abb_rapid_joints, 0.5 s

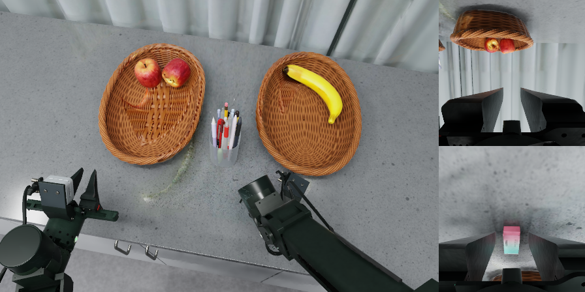R joints 36 100 52 -30 21 58, 297 -106 14, 37 -17 -91, 40 92 -1, 41. L joints 20 38 8 18 20 5, 284 293 159, 98 0 -19, 0 100 -1, 25. Camera 93 10 775, 42 5 -90, 14 -99 1
T_ROB_R: MoveAbsJ [35.7,100.1,52.4,-29.6,20.9,57.8], vmax, fine, tool0;
T_ROB_R: g_MoveTo 40.9;
T_ROB_L: MoveAbsJ [20.0,37.9,7.8,18.2,19.5,5.0], vmax, fine, tool0;
T_ROB_L: g_MoveTo 24.6;

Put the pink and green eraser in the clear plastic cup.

T_ROB_R: MoveAbsJ [35.6,100.4,52.2,-28.9,20.9,57.8], vmax, fine, tool0;
T_ROB_R: g_MoveTo 35.9;
T_ROB_L: g_MoveTo 25.1;
